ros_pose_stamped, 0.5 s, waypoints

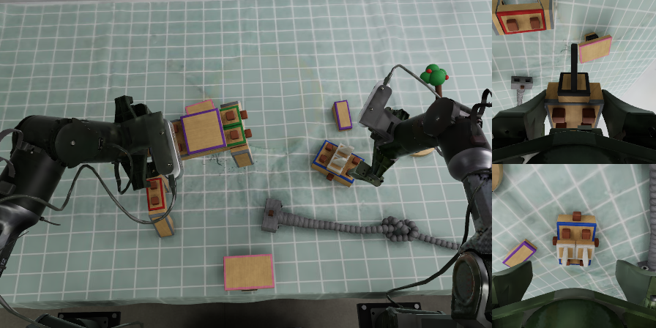R 325 -255 119, 21 31 -93, -86 51 -3, 99. L 302 125 227, 36 -39 -84, 93 19 31, 63. Camera 3 -12 856, 38 -1 -93, -3 -100 0
right_pose: {position: {x: 0.3250, y: -0.2547, z: 0.1194}, orientation: {x: -0.489, y: 0.851, z: 0.083, w: 0.173}}
right_gripper: {position: 0.0994}
left_pose: {position: {x: 0.3019, y: 0.1246, z: 0.2268}, orientation: {x: 0.636, y: 0.720, z: -0.028, w: 0.278}}
left_gripper: {position: 0.0633}

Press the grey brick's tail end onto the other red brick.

right_pose: {position: {x: 0.3161, y: -0.2621, z: 0.1039}, orientation: {x: -0.476, y: 0.864, z: 0.086, w: 0.140}}
right_gripper: {position: 0.0998}
left_pose: {position: {x: 0.2632, y: 0.1171, z: 0.1840}, orientation: {x: 0.665, y: 0.708, z: -0.131, w: 0.198}}
left_gripper: {position: 0.0222}
